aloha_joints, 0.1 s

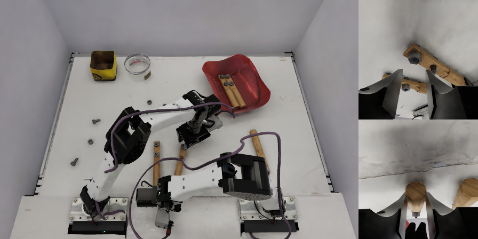R joints 88 118 72 -47 17 -74, 93 29 21, 28 -6 -96, 22 98 0, 27. L joints -53 128 104 -65 1 11, 243 -7 59, 0 0 -100, -87 -49 0, 38. Camera -164 18 978, 49 0 -87, -1 -100 0
[-0.925, 2.230, 1.815, -1.131, 0.014, 0.200, 0.41, 1.528, 2.052, 1.248, -0.818, 0.299, -1.295, 0.29]

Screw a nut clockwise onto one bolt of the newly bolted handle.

[-0.897, 2.263, 1.817, -1.112, 0.017, -0.068, 0.42, 1.526, 2.050, 1.245, -0.819, 0.275, -1.301, 0.00]
